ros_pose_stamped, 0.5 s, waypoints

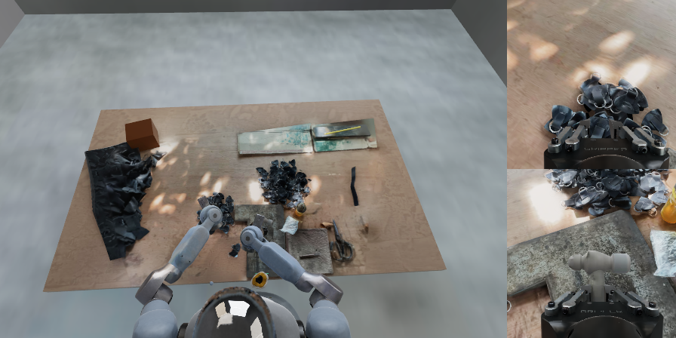R 479 -78 65, 42 -18 -89, -38 -93 0, 18. L 585 199 78, 47 16 -87, 48 -87 9, 28. Camera 63 -29 1414, 50 -1 -87, -2 -100 0
right_pose: {position: {x: 0.4793, y: -0.0783, z: 0.0650}, orientation: {x: 0.954, y: -0.186, z: 0.231, w: 0.047}}
right_gripper: {position: 0.0180}
left_pose: {position: {x: 0.5850, y: 0.1992, z: 0.0784}, orientation: {x: -0.933, y: -0.249, z: -0.258, w: 0.019}}
left_gripper: {position: 0.0279}

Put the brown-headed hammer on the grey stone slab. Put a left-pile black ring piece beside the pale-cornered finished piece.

right_pose: {position: {x: 0.4792, y: -0.0782, z: 0.0649}, orientation: {x: 0.954, y: -0.186, z: 0.231, w: 0.048}}
right_gripper: {position: 0.0000}
left_pose: {position: {x: 0.6012, y: 0.1993, z: 0.0769}, orientation: {x: -0.925, y: -0.285, z: -0.250, w: 0.036}}
left_gripper: {position: 0.0281}
